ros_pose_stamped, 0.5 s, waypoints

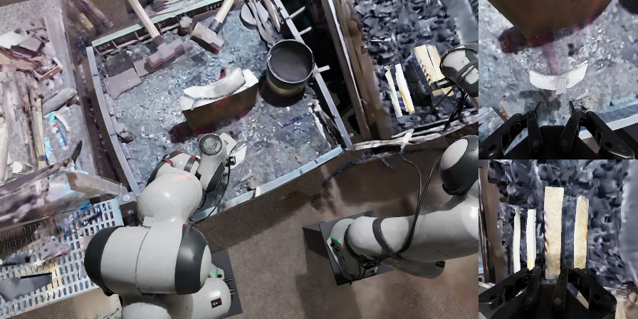R 458 -741 308, 15 -3 -99, 3 -100 4, 34. L 405 125 149, 0 0 -100, -15 -99 0, 66. Camera 198 92 1304, 18 -5 -98, -25 -97 0
right_pose: {position: {x: 0.4585, y: -0.7408, z: 0.3079}, orientation: {x: 0.997, y: 0.015, z: 0.073, w: 0.018}}
right_gripper: {position: 0.0341}
left_pose: {position: {x: 0.4046, y: 0.1253, z: 0.1487}, orientation: {x: -0.997, y: 0.076, z: 0.003, w: 0.001}}
left_gripper: {position: 0.0657}

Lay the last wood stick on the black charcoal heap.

right_pose: {position: {x: 0.4632, y: -0.7564, z: 0.2703}, orientation: {x: 0.997, y: -0.003, z: 0.068, w: 0.026}}
right_gripper: {position: 0.0000}
left_pose: {position: {x: 0.4163, y: 0.1042, z: 0.0808}, orientation: {x: -0.993, y: 0.114, z: 0.003, w: 0.003}}
left_gripper: {position: 0.0653}
